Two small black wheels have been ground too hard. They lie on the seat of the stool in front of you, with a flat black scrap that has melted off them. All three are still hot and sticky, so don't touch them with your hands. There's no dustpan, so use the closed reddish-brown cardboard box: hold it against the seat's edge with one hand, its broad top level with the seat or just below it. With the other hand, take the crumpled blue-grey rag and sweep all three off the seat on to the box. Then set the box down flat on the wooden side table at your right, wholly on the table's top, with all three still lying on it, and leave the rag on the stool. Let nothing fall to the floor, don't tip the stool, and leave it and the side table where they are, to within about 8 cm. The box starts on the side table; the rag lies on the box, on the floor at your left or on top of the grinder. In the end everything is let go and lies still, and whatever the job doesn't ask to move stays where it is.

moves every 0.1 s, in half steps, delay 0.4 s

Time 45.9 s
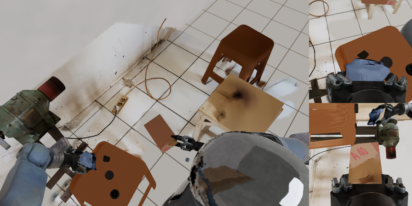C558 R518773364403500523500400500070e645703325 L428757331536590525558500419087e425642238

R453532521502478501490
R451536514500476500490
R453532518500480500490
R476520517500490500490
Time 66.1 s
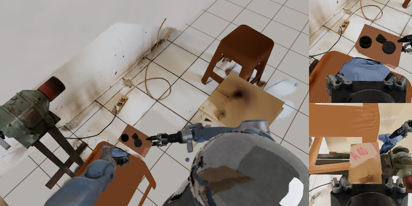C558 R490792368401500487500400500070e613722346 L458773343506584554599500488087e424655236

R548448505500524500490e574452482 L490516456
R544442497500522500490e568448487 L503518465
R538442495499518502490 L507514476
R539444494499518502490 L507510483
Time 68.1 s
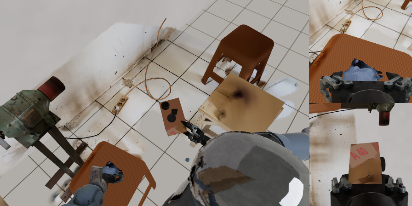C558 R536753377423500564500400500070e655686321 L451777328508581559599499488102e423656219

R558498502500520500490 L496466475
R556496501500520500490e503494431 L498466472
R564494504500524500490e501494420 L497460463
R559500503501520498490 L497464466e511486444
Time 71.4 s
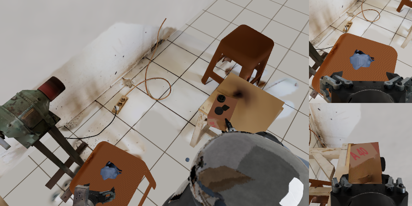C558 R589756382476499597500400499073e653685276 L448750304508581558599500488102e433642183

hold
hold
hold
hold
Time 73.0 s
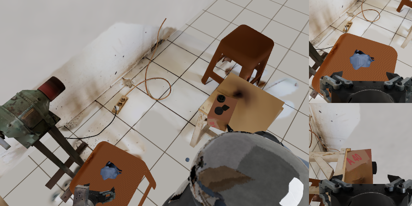C558 R583750372476500597499400500103e653680272 L448750304508581558599499488102e433642183

R510486534e492500480
R532498535
R533502533
R531502532
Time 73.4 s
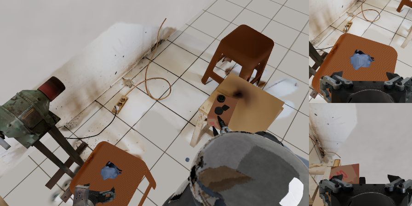C558 R573742379475500597500400500103e653682275 L448750304508581558599499488102e433642183

R531502532
R533502533e501496498
R533504533e501498498
R536504533
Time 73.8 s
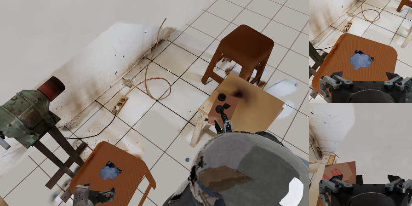C558 R579741386475499597501400499103e653681274 L448750304508581558599499488102e433642183

R533502533
R533502533
R533502533
R516502502
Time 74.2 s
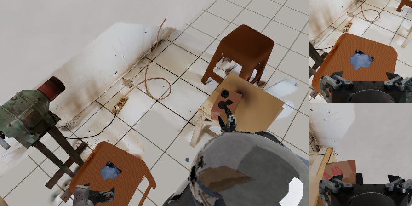C558 R585742392475499597501400499103e654680275 L448750304508581558599499488102e433642183

R502502470
R499494443
R503484434
R508484434
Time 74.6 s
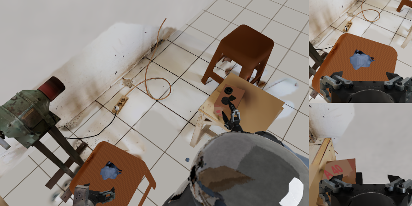C558 R590741397476499597500400499103e655679276 L448750304508581558599499488102e433642183

R503490461
R503492468e507472505
R503488465e509468509
R503494465
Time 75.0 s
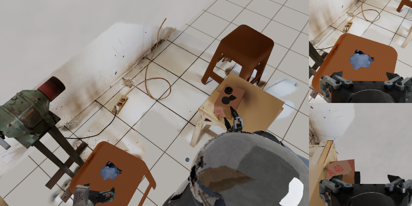C558 R590739385476499597500400499103e654673272 L448750304508581558599499488102e433642183

R501492474
R502492480
R503494482
R502496484e506484512
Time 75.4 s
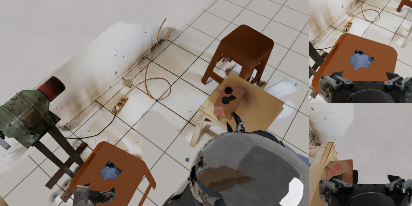C558 R591738378476499597500400500103e655668270 L448750304508581558599499488102e433642183

R502496484e508486516
R499496484
R500496486
R501496491
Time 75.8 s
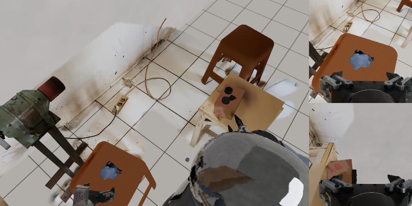C558 R592736374476499597500400499103e655665269 L448750304508581558599499488102e433642183

R501498496
hold
hold
hold
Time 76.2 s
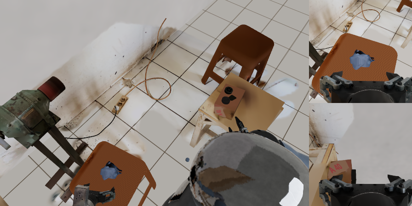C558 R592736372476500597500400500103e655663270 L448750304508581558599499488102e433642183

hold
hold
hold
hold
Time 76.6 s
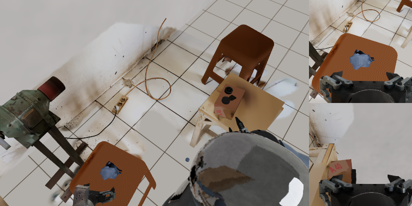C558 R592736372476500597500400500103e655663270 L448750304508581558599499488102e433642183

hold
hold
hold
hold
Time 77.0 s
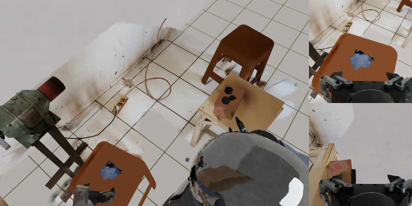C558 R592736372476500597500400500103e655662270 L448750304508581558599499488102e433642183

hold
hold
hold
hold
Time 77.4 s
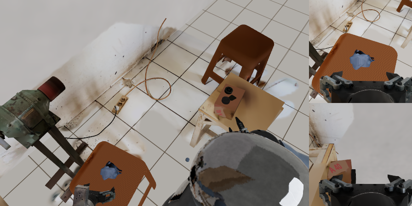C558 R592736372476500597500400500103e655662270 L448750304508581558599499488102e433642183

done
